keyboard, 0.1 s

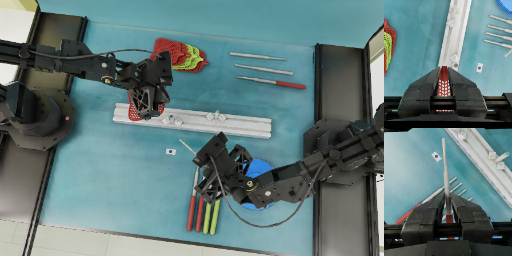R 56 748 123, -39 83 41, 70 -2 71, 8. L -62 743 308, 56 83 2, 9 -3 -100, 8. Camera 897, 1 96 29, 100 -1 0

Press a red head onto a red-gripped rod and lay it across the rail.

R> d4 r2 w5 q2 x8 L> a1 r1 s11 j1 x8
